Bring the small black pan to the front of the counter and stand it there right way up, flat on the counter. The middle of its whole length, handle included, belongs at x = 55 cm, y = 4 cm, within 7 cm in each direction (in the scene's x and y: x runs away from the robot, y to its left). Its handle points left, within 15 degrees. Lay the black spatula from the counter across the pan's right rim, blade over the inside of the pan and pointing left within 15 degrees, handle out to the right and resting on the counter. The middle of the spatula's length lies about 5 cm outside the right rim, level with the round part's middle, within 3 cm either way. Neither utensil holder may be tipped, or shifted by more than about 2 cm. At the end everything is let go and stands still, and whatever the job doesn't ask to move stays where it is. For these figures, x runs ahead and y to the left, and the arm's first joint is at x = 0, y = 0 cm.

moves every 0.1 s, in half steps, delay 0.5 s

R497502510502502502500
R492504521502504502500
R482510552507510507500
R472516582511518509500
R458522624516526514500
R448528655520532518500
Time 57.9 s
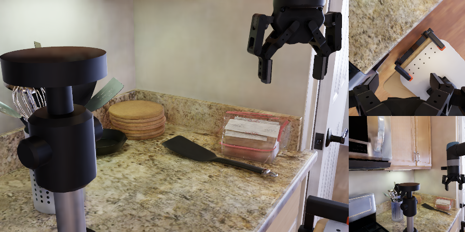C519 R544536401501600499597499525085

R441534678523538521500
R436536693525540523500
R435538701527542525500
R434536703527542525500
R440534688525538523500
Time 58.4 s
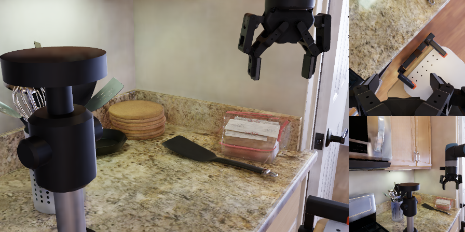C519 R541537410497600504598502519085

R446530672523534521500
R458524634518528516500
R468520603514522512500
R480514567509514507500
R489510540504508503500
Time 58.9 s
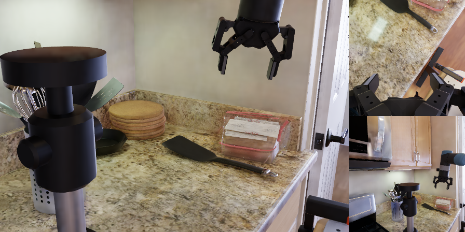C519 R531542438488597519599512500085

R497506523
R499504512
R501504506
R502502504
hold
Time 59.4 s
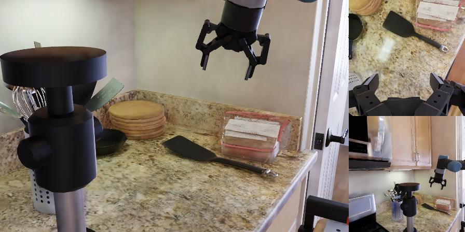C519 R524545458483594530597521488085

hold
hold
hold
hold
hold
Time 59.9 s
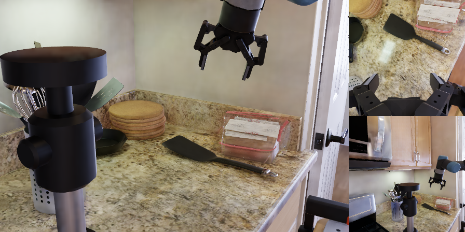C519 R524546460483594531597522487085

R492506503500502502460
R485510510498502502460
R465522526497506504460
R446534541495508507490
R419552560493512511460
R396566577492516515475
R378578591490520517485
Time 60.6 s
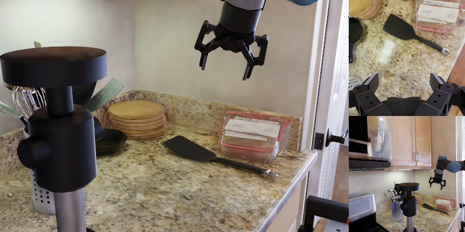C519 R524546460483594531597522486085

R367584601488522520485
R360590605488522520500
R356592608488522520500
R354594608488522520500
R354594608486522520500
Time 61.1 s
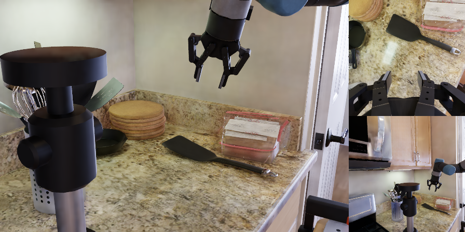C519 R516552467481594529595525480038

R354596608486522520500
R354596608486522520500
R359602603488520520500
R365608597490520517500
R381612583492516515500
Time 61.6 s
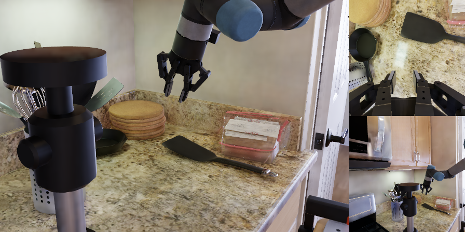C519 R496565484475593526589532467030

R394616571493512511500
R412616555495508509500
R425614545497504506500
R443594531
R458576519
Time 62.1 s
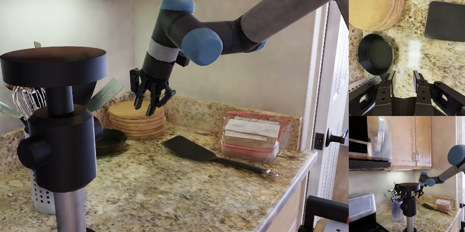C519 R475580500469592523581538455030

R471550510
R480532502
R486518500
R490510497
R491504495
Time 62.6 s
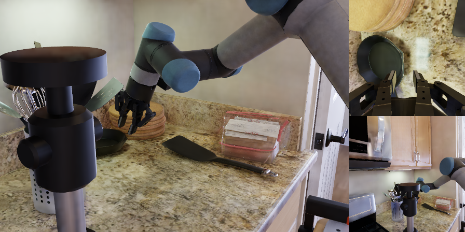C519 R463596509466592522577540450030

R493502495
R493502495
R496502497
hold
hold
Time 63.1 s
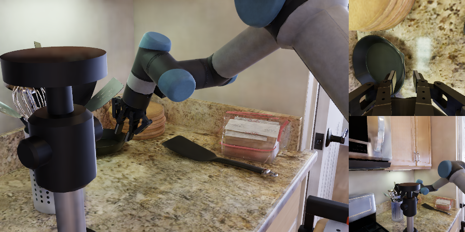C519 R461601511466591522577541450030

hold
hold
hold
R498506502
R496512502
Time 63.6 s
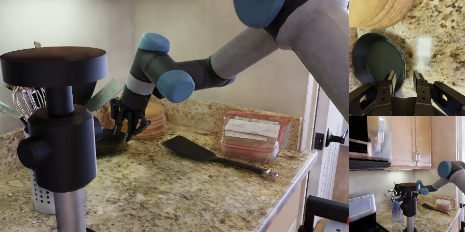C519 R460601510466591522577541451030

R489526507
R483540510
R481544510
R481546510
R485540510
R487532508
R491524505500500500470
R495516505500500500470
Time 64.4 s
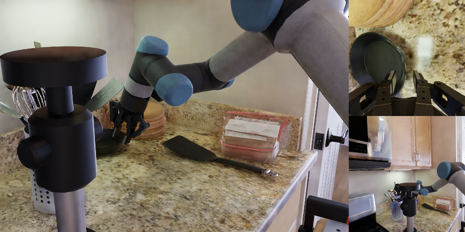C519 R459603510466591522577541451030

R496510502500500500470
R498506502
R500502500500500500485
R500502500500500498494
R500502500500500498494
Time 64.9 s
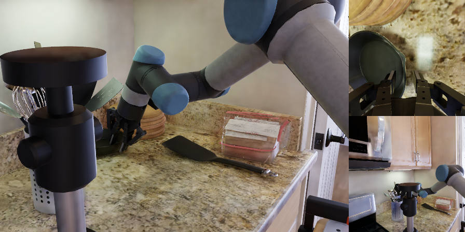C519 R457609512465591522577541451030

R504492498500500498494
R509484493
R522464485
R536444478
R551426470
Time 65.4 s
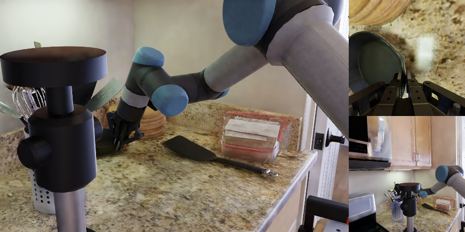C519 R456610512465591522577541451006

R562414464
R559420469
R551430474
R536446484
R523458493
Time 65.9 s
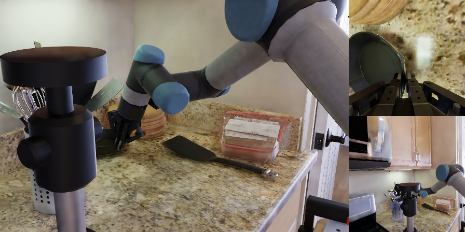C519 R458608510466592521577540450006

R512468499
R506474503
R505476505
R503478506
R503480508
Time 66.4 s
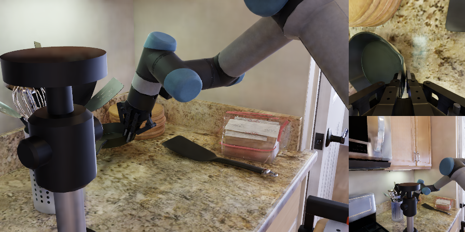C519 R466600505467592520578539450007

R501484506
R500490504
R500496502
hold
hold
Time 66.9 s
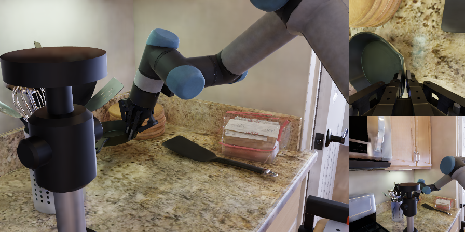C519 R467598505467592521577539450007

R500504498
R500504498
R500504498
R500504498
R500504498
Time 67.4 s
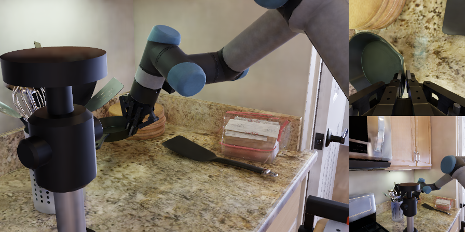C519 R467596506466591522577540451007

R500504498
R500504498
R507504491
R512504482
R532502462500504500494
R549496442502508502494
R574492415502512502494
R596490392502516504494
R614488372502518504494
R624486360504520503494
R625488348504522503494
R624488342504522503494
R613490331504524503494
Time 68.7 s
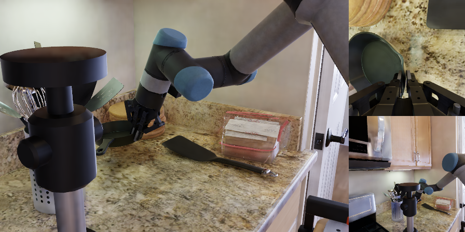C519 R472598498467592522576540449007

R602492325504526503494
R585496317504528503494
R570498310504528503494
R551500305504530503494
R539502300504530503494
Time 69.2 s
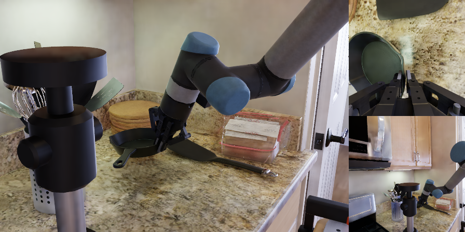C519 R490597477468591527570541442007

R527504303504530503494
R521504306504530503494
R516510331504526503494
R513516353504524503494
R508538394502516504494
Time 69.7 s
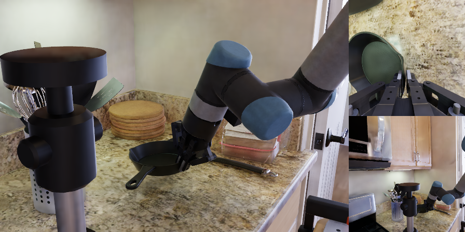C519 R503597449471590532560543433007

R506558429502512504494
R503562457502506502494
R501562478
R501550488
R499540494
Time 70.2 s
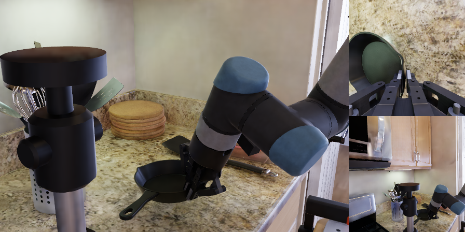C519 R506599422476589538550545426007

R500528498500500500522
R500520498500500500522
R500512500500500500522
R500506500500500500522
R500506498500500500511
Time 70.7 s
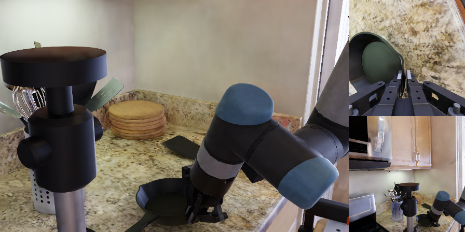C519 R506607415476589539546546424007

R502504498
R502504498
R502504498
hold
hold
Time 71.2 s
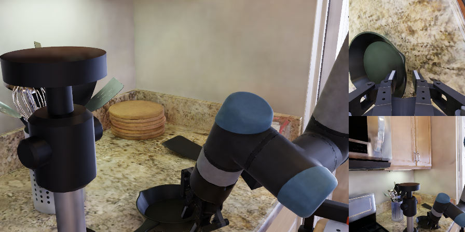C519 R506609415476589540546546424029

R503492496
R505480491
R512450480
R519422470
R527406471500494498512
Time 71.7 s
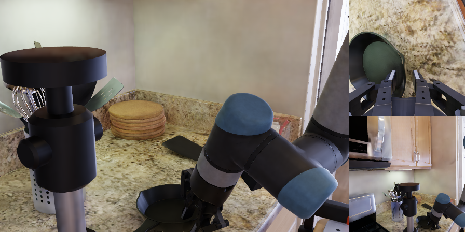C519 R506610415476589540546546424029

R533398476500488496512
R539414505499472492512
R544434533501456488512
R550456568500436482500
R556472596499422478500
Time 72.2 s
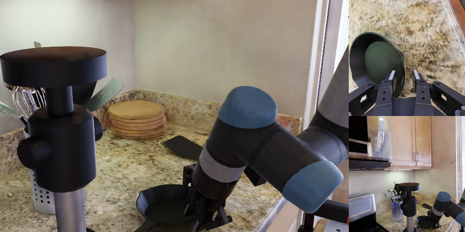C519 R507605413476589539547546424029

R562482617499410474500
R564486631499402472500
R567488639499398472500
R567488643499396472500
R570488645499396472500
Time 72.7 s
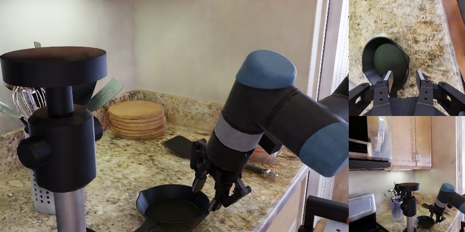C519 R513594415475590535561543433040

R570488645499396472500
R572490645499396472500
R572490645498396470500
R572492645498396470500
R574492644498394470500
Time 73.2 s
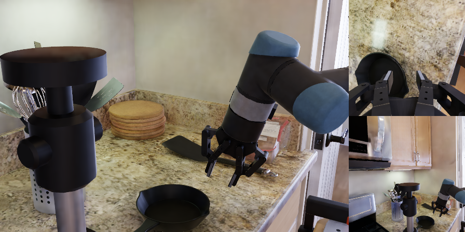C519 R523593433475595520591530472041

R573492642496396470500
R571494641496398470500
R566508629497408474500
R563524619497418476500
R552552597498438482500
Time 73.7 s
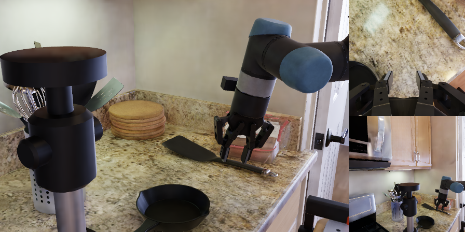C519 R533592454483598508596515525041

R543576577498456486500
R531576555499472492500
R521570538500484496500
R513548525502492498500
R510530515
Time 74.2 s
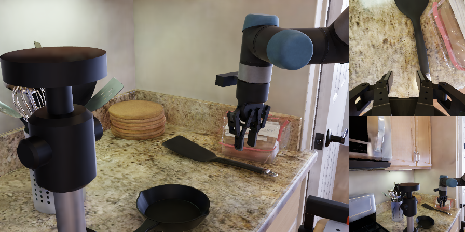C519 R542593474495600500573503569041

R507514509
R505506505
R505502505
R504500503
R504500503
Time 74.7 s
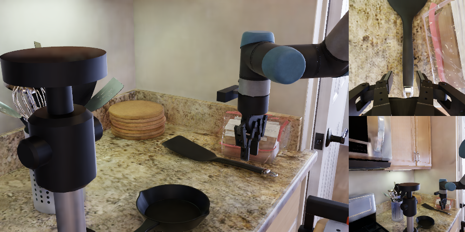C519 R546604482500600499561501579041

R502498502
R502498502
hold
hold
hold
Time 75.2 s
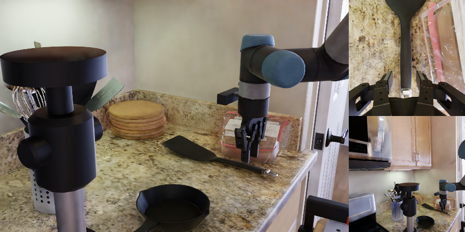C519 R547605482500600500561500579041

hold
R500510500
R500520500
R502532500
R502542500
R502540498
R502536498
R502528498
R502522498
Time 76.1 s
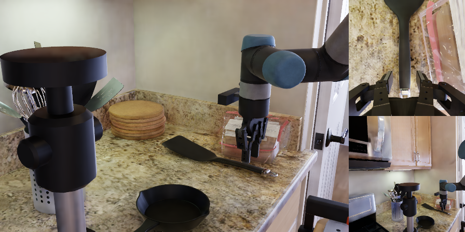C519 R547606483500600500561500579041

R500516498498498500460
R500512498498498500460
R500510498498498500460
R500506498
R500504498500500500475
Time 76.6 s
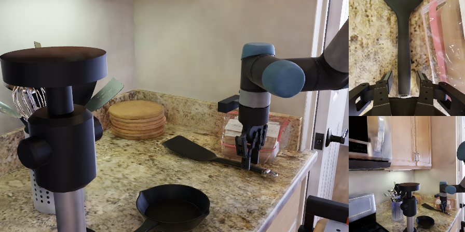C519 R547611483500600500561500579041

R500504498500500500477
R500504498500500500477
R500504498500500500477
R500504498
R500504498
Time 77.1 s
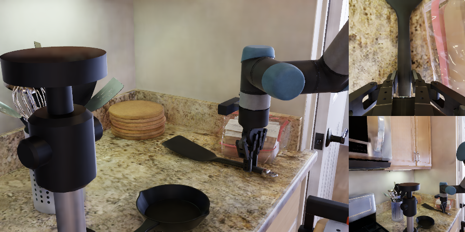C519 R548612483500600500561500580024

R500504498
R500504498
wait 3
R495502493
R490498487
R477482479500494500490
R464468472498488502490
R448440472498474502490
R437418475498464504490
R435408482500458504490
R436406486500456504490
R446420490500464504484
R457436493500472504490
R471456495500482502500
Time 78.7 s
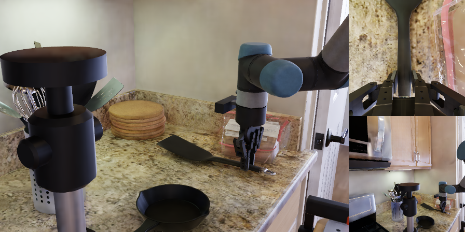C519 R544609480500600499557501582023

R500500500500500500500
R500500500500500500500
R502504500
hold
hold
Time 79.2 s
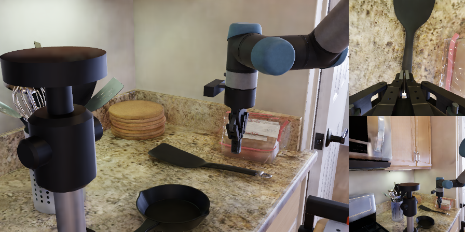C519 R536597478498600498540502592002

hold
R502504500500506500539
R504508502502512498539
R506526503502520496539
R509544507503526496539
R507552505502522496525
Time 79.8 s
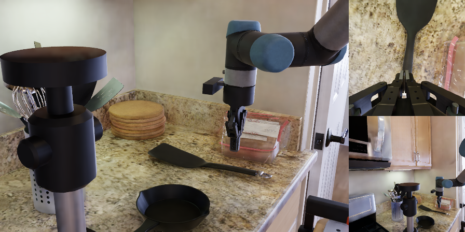C519 R536597479498600498539502592002

R504554503502518498510
R502542502500510498500
R502528500
R500516500
R500508500
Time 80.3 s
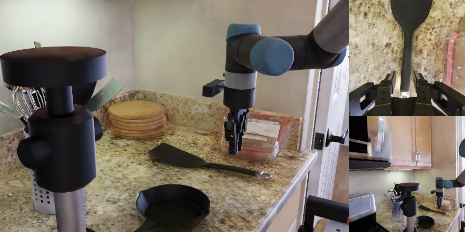C519 R537599479499600499545501589035

R500504498
hold
hold
hold
R500512500
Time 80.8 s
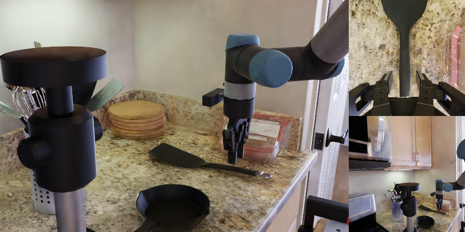C519 R537605479500600500550500586040

R500522500
R498534498
R498542498
R498538498
R498532498
R500524500
R500518500
R500512500500500500460
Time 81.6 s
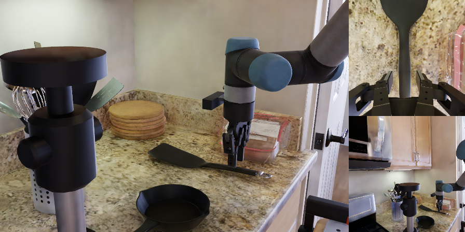C519 R537607479500600499550500586040

R500508500500500500460
R500504500500500500460
hold
R500502500500500500475
R500500500500500500477
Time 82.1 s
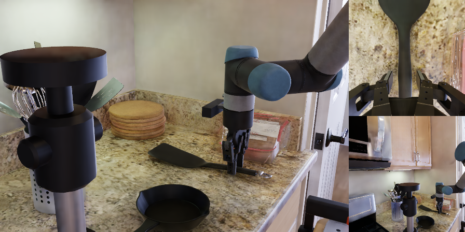C519 R537612479500600499550500586040

R500500500500500500477
R500492500500500500477
R500484500
R498460498
R496438498500496500490
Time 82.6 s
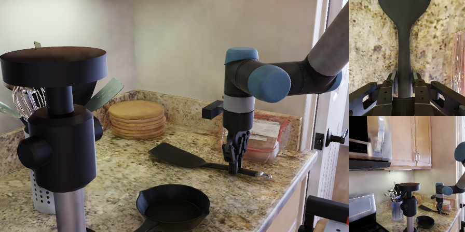C519 R537613479500600499550500586023

R483418494500484502490
R471406489500472504490
R460408483500462504490
R453416479501456506490
R457432481500460504490
R464446486500468504490
R475462491502478504490
R483474496502486502490
